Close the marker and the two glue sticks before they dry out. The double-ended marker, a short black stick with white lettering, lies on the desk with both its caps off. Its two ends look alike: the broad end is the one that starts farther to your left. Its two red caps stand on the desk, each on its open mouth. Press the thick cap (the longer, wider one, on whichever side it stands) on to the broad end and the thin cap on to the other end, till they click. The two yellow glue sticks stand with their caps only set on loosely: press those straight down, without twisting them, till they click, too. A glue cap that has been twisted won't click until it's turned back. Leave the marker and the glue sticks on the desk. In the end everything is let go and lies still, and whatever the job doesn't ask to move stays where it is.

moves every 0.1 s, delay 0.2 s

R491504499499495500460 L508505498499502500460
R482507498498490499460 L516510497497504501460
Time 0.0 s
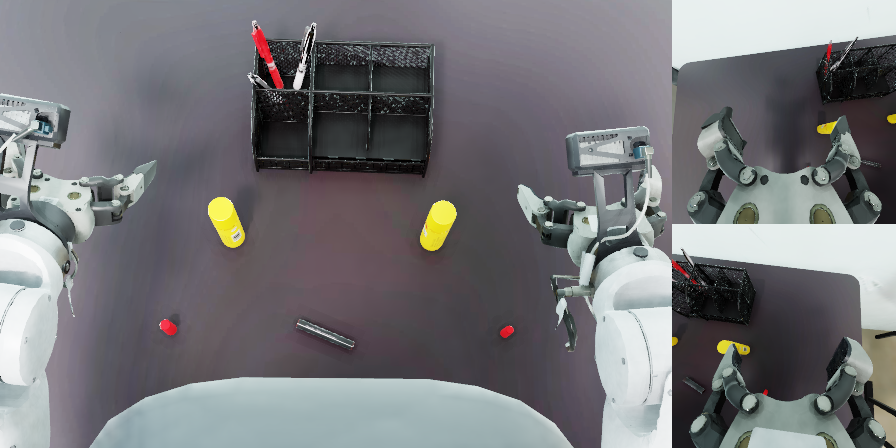C573 R563704324493558581599498511116e570700202 L437698329512557582599501485115e426696206

R473511497496486498460 L526516495495506501460
R468513497495483498467 L531519494495506501467
R479509499497488499479 L522512496497504500479
R480509499497488499491 L522513495496505500491
R472511497496484498500 L527517494495506501500
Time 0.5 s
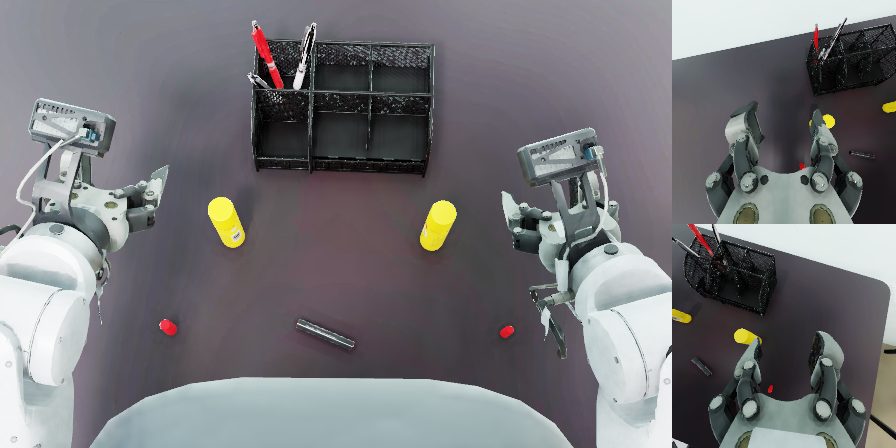C573 R552708323477562575595497531060e572700204 L447704327517561577597502477059e427696206

R479508498497489499500 L522513496497505501500
R481508499497490499500 L520511496497504500500
R478509498497488499500 L520512496497504500500
R478509498497488499500 L523512496497505500500
R488505499498493499500e511497509 L513507498498503501500
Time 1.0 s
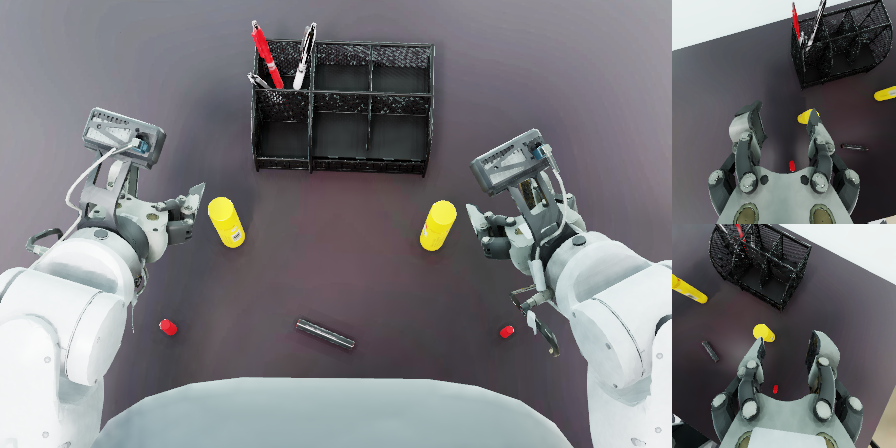C573 R539714321461567563584498554059e575699209 L459712324523567571595501469058e428696207

R491504500499495499500e511496508 L511505499498503501500
R490504500499494499500 L511505499498503500500
R489505499498494499500 L512506498
R491503499499495499500 L509505498499502500500
R493503500499496499500 L508504498
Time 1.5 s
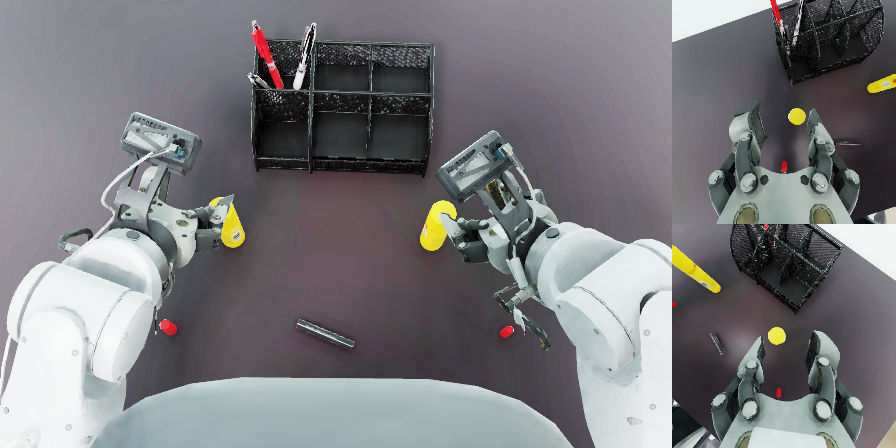C573 R534716321456569557579499561059e578698212 L464715323525569568594500465058e429697208

R494503500499496500500e509496506 L507504498499501500500
R494502500499496500500e510496506 L507504499499501500500
R495503500499497499500 L506504499498501500500
R495502500499497499500 L506503500
R497501500 L504501500
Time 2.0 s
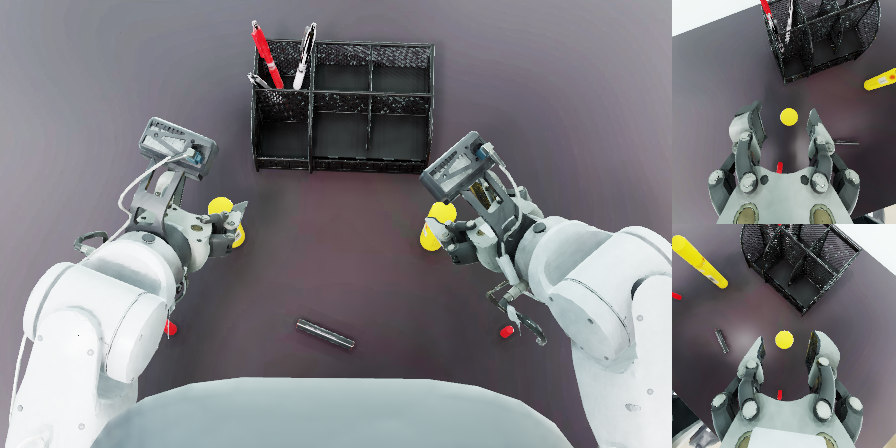C573 R530717321453571553574500567059e580697215 L467717322526571566593500463058e430697208

R499500500 L502500500
hold
hold
R500510500500500500489 L500508500500501500489
R500518500500500500489 L500517500500501500489
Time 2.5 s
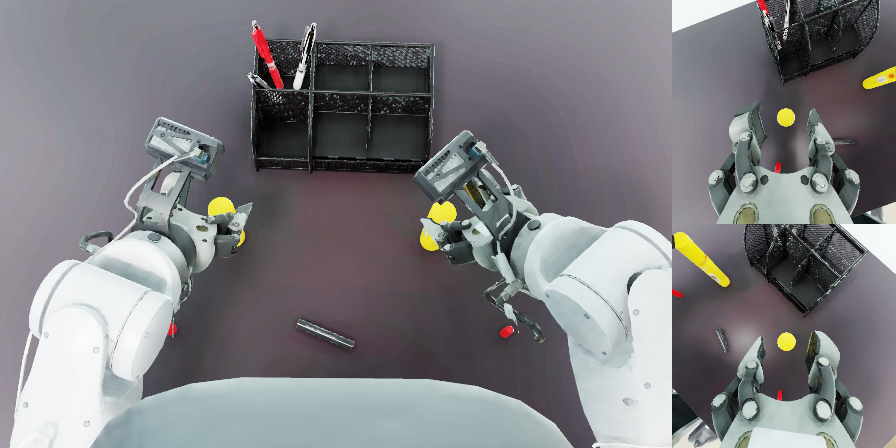C573 R530717321453571552574500568059e580697216 L468718322526571565593500463058e431697208

R500517499500500500493 L499516498499500501493
R500514499 L498515498
R500514500 L500513499
R501515499 L499515498
R500511499 L499511498
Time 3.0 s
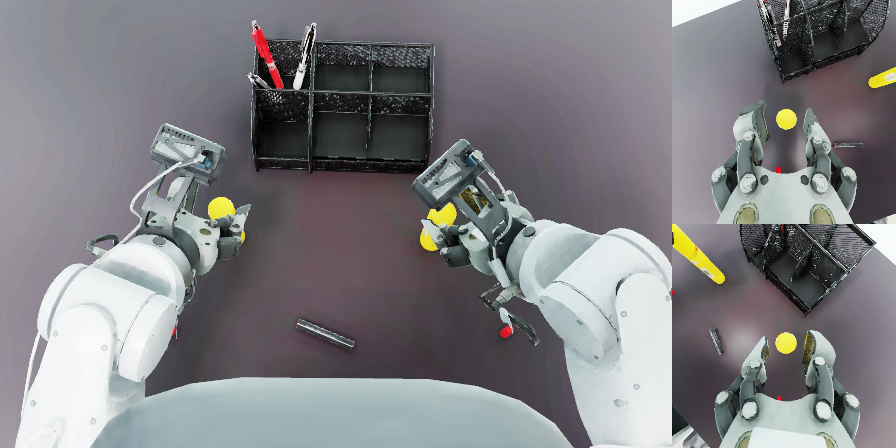C573 R530724321452570553574499568049e580697214 L468724323526571566593500463048e430697207

R500508499 L499509499
R500507500 L499508499
R500505500499500500471 L500506499500501500470
R500502500499500500471 L500503499500501500470
R499500500500500500480 L499502499500500500480
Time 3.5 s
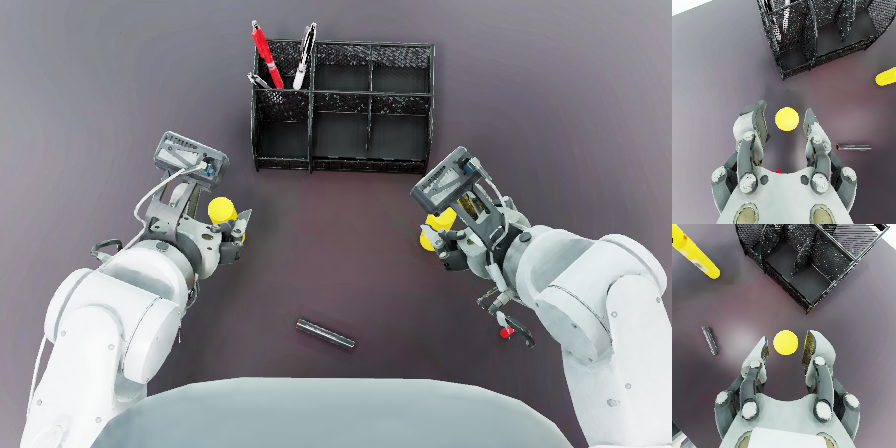C573 R530728321453571552574500568039e580697213 L467727323527571566593500462039e430696206

R499500500500500500487 L499501499500500500487
R499500500500500500487 L499501499500500500487
R499500500500500500487 L499501499500500500487
R500502500 L499504499
R500505500 L499506499
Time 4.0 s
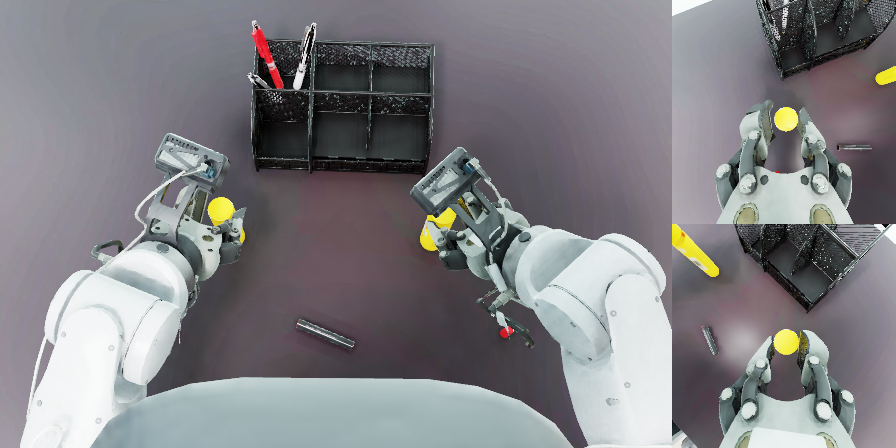C573 R530728321452571552574500568033e580697213 L468727323527570566593500462032e430696206

R500506500 L498508498
R501508498 L498509497
R501507498 L498509497
R501506498 L498506498
R501503499 L498504498
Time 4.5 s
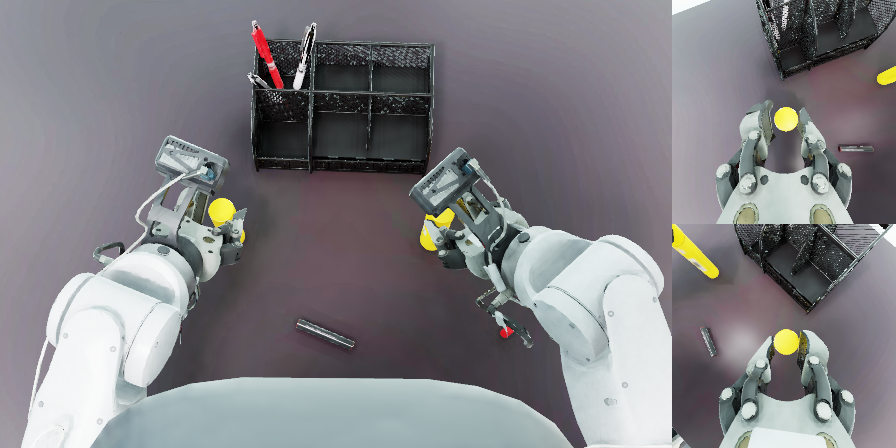C573 R530729321452571552574500568033e580697213 L468729323527569567593500462032e429696205

R501502499 L499504497
R500502499 L499504497
R500502499 L498504498
R501502499 L498504498
R501502499 L499504498
R500502499 L499504498
R500502499 L498504498
R501502499 L498504498
R501502499 L499504498
R500502499 L499504498
R500502499500500500524 L498504498498500501524
R501502499500500500524 L498504498498500501524
R501502499500500500519 L499503498499500500518
hold
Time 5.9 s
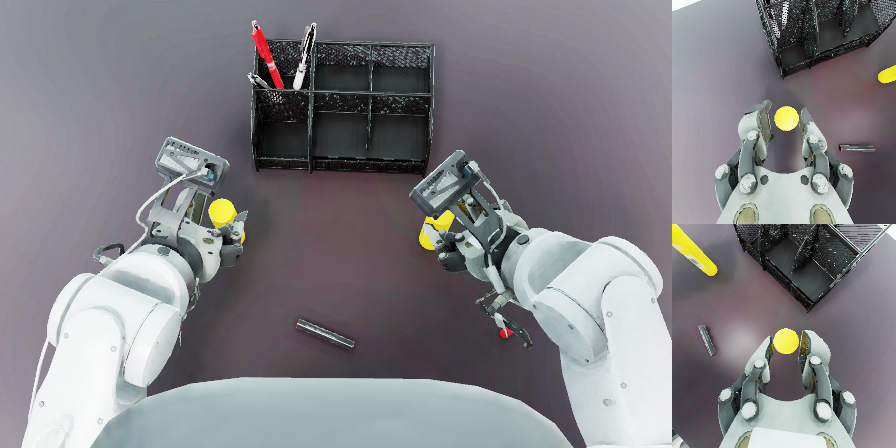C573 R530730321452571552574500568052e580697213 L467730322527571565593500462051e429696205

hold
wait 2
R501488500 L499488500
R500475500 L500476500
R490465494501497498500 L494470492499501501500
R482465485502495495500 L489472482497501501500
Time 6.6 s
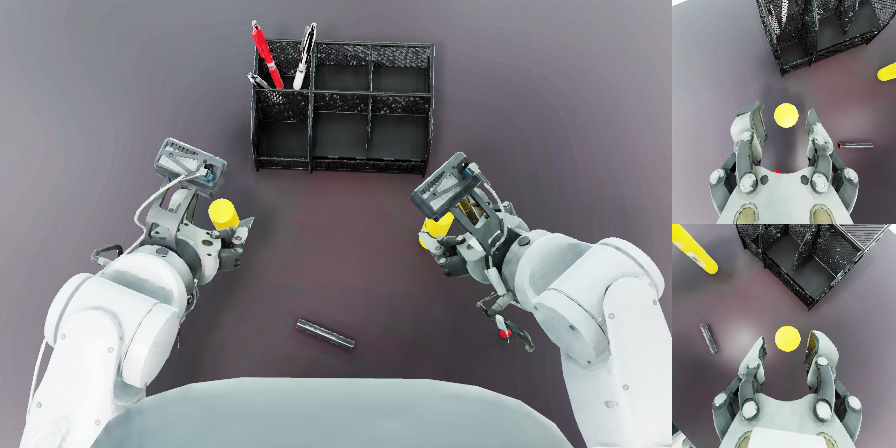C573 R530727320453571551574500568056e580697212 L467726321527571565592500462054e429696204

R474480478503493495500 L484489475496502501500
R472495475502492495500 L483504472496502501500
R473505473500492494500e505499496 L482512472495502502500
R475509473499491495490e508497498 L483512472495502502491
R478513472497490495490 L482513471495502503491
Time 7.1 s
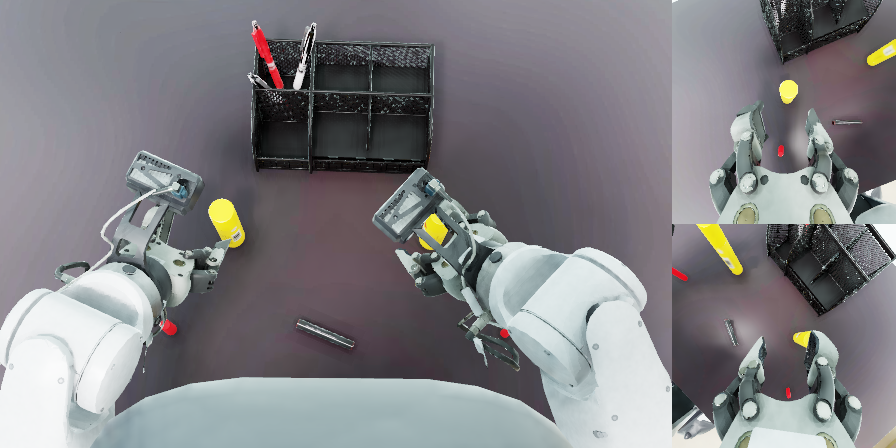C573 R519719310454575548566492575056e580697213 L461722310528576559591498459054e425695199

R481514473497491495493 L483513472494502503493
R482517473496491496500 L483512472494503503500
R483520473494490496500e506497504 L482511472495503503500e479488480
R486520476494491496500e508496508 L483512474496502503500e479487481
R492512486496494497500 L489508483497501502500
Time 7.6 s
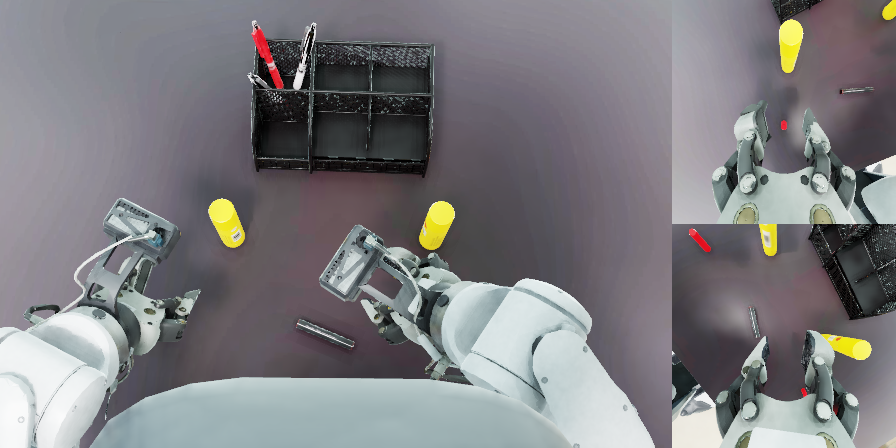C573 R509727297453581535552493585046e582697212 L452728296527582551589499454046e419691190

R494510489497496498500 L492506486497501502500
R493510489497496499500 L492505487498502502500
R493510488497495499500e507496507 L492506487498502502500
R494508489497496499500e509495509 L493505489
R497506493498497498500 L494503491498500501500
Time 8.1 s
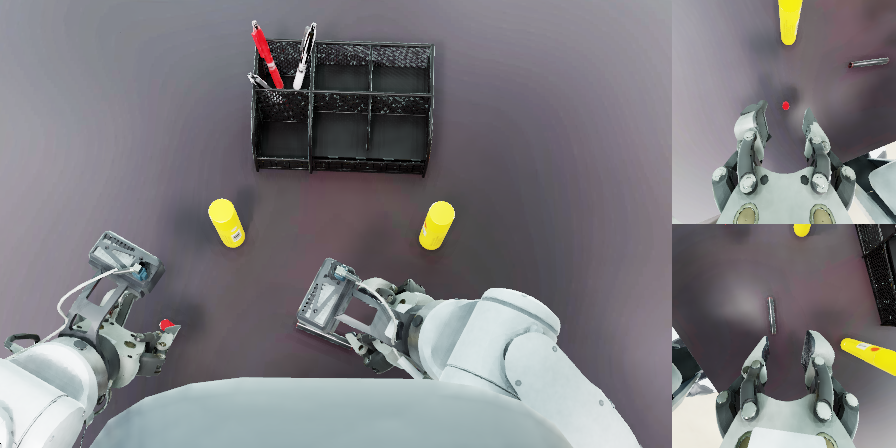C573 R505733290453584526544497590046e583696214 L448731289526585546588500452046e413687184

R497505495498498499500 L495503493e489494497
R496504495499498499500 L496502495499501501500e488494498
R496504495499498499500e506496508 L497503494
R496504495499498499500e508495510 L498503494
R499504496499498499500 L497502494499501501500
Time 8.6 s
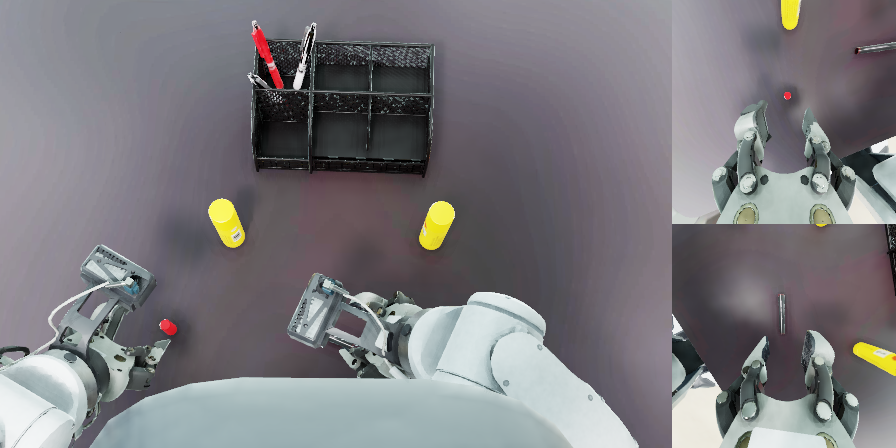C573 R504736287454586521540499592046e586695216 L445732285525586545587500451046e410685182

R498502497 L497501496
L499501498
Re503498504 L500501499
Re503498504 L500500500
hold
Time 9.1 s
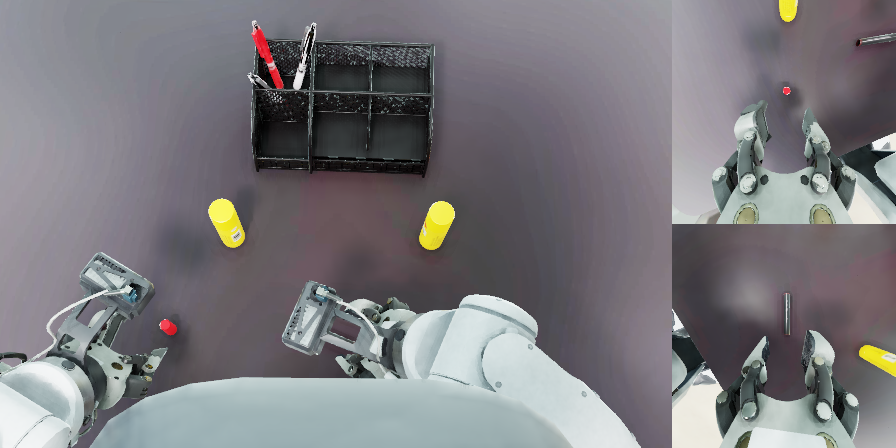C573 R503737286454587520539499592046e587694218 L445733284525587544587500450046e409684181

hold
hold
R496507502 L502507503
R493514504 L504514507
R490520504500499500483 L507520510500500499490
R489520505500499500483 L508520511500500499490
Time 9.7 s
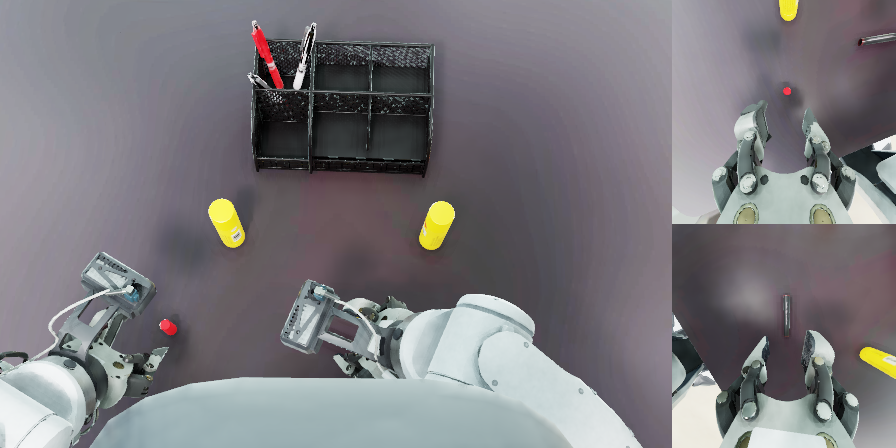C573 R502741287454587520539499592044e586694220 L445737286525587544587500450044e410685182

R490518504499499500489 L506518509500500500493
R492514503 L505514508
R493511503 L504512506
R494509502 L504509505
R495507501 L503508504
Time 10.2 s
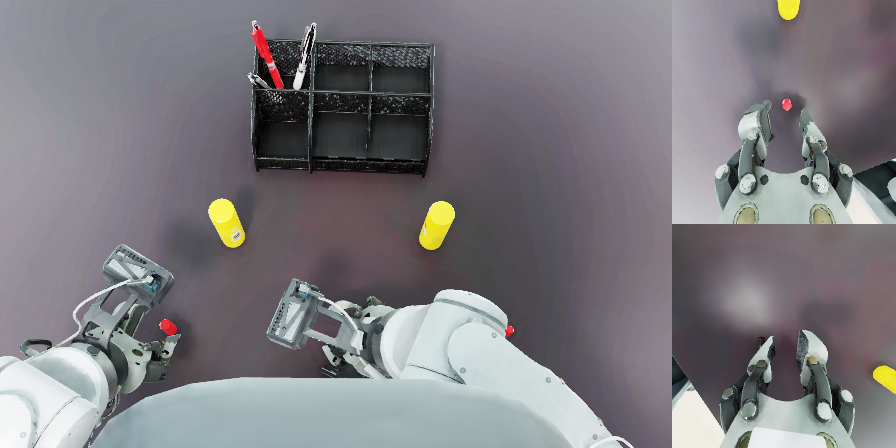C573 R498748289454587519538500593030e583695221 L447744289525586544587500450036e411687185

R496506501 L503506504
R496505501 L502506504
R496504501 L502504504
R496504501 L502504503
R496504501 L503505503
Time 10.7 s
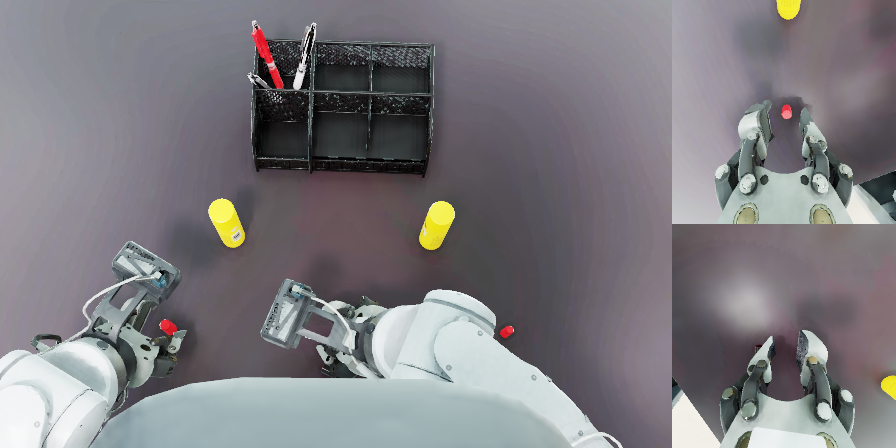C573 R497751289454587519538500593030e581696221 L448747291525587544587500450036e412688187

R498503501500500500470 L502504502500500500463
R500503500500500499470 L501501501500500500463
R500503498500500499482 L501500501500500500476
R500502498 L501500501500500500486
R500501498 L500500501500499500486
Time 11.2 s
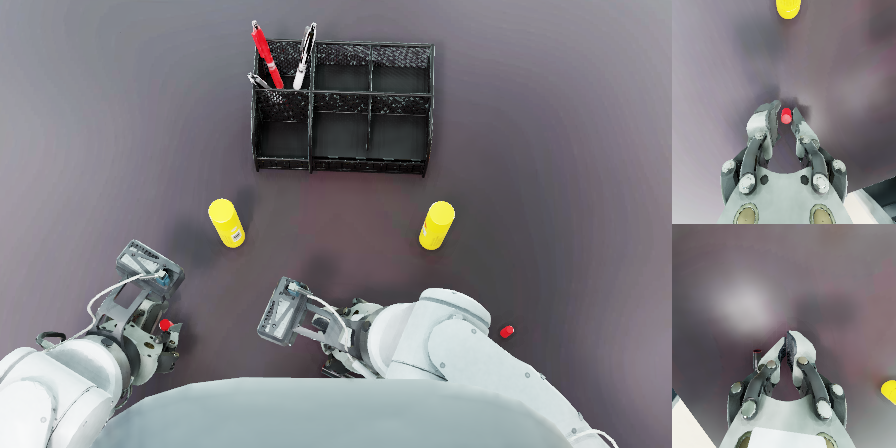C573 R496752290454587520538499592000e580696222 L449748291525587544587500450014e413689188

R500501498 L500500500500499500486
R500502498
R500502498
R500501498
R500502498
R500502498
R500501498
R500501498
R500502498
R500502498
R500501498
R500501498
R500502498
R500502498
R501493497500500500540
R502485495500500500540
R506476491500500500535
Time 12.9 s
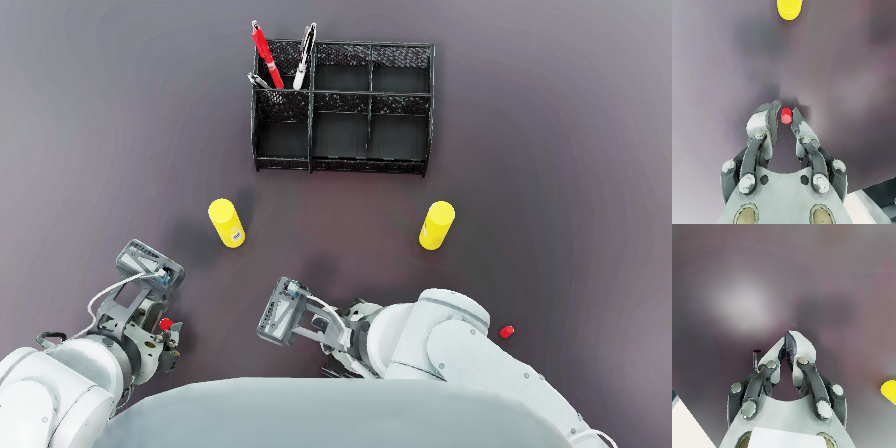C573 R496751289454587519538499592009e581696221 L449748292524587544587500451014e413689188

R511473486500500500516
R516482481500499500505
R518492479
R518499480
R510499488
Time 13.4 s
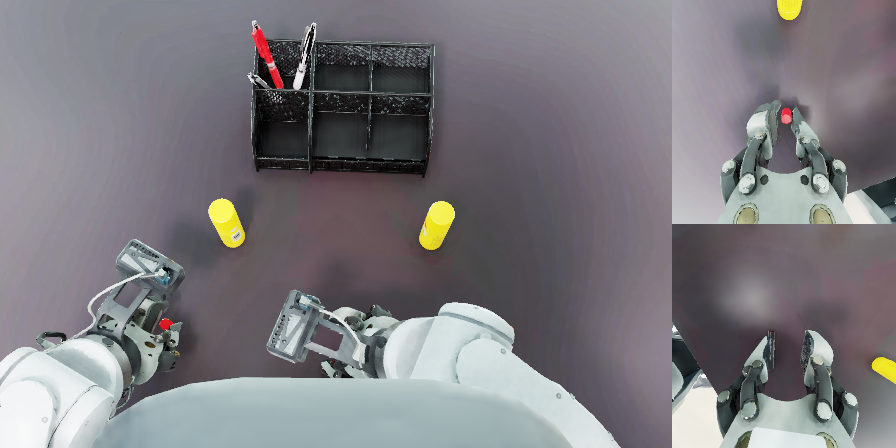C573 R502742281454587519537499593044e587694217 L449748292524587544587500451014e413689188

R508499490
R508499490e514493495
R509500490e515492495
R508500491
R505499493
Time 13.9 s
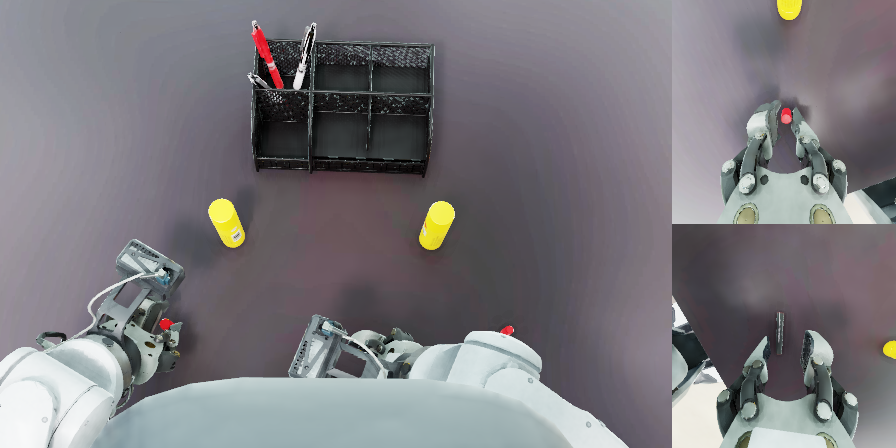C573 R506742277454587519538500593044e593691213 L449748292524587544587500451014e413689188

R504499493
R504499494
R504499494
R504499495
R503499498
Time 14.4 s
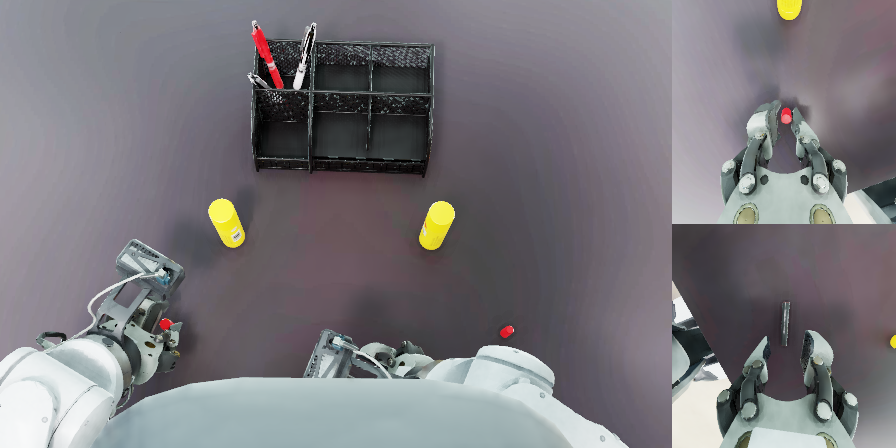C573 R508742273454587519537500593044e596689211 L449748292524587544587500451014e413689188

hold
hold
hold
hold
R495508501500503501486
R492515502500505500486
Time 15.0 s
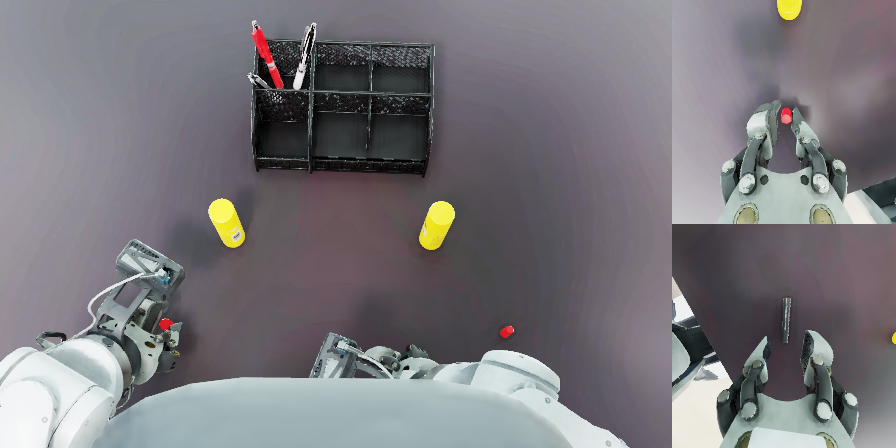C573 R509742273454587519537500593044e597689210 L449748292524587544587500451014e413689188

R492515500499505500490
R492512500
R493511501
R494511501
R495508501
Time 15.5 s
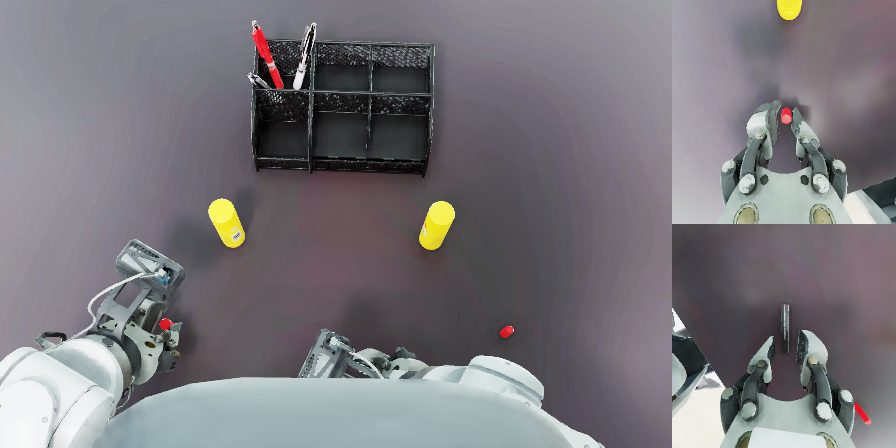C573 R506748274455587522543500590030e594691209 L449748292524587544587500451014e413689188

R496507502
R496506502
R497504501
R497504501
R497505502
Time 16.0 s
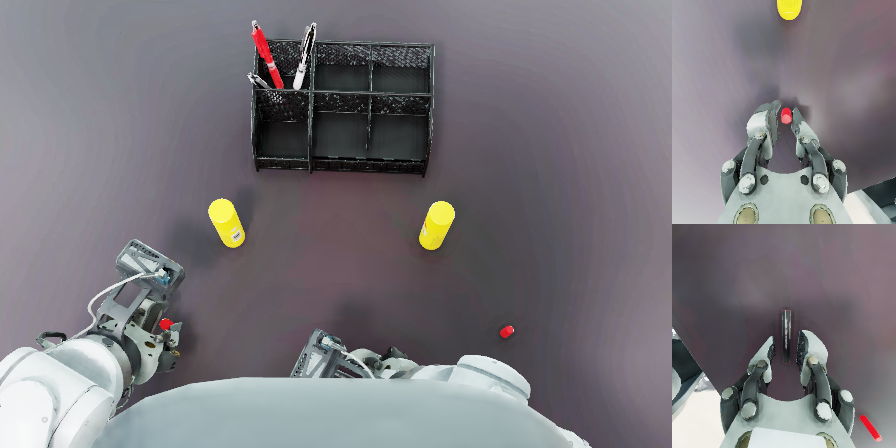C573 R504751275455587521543500590030e592692210 L449748292524587544587500451014e413689188

R498504501501500500470
R500503500500500499470
R500502498499499499482
R500502498499499499487
R500502499500500500487
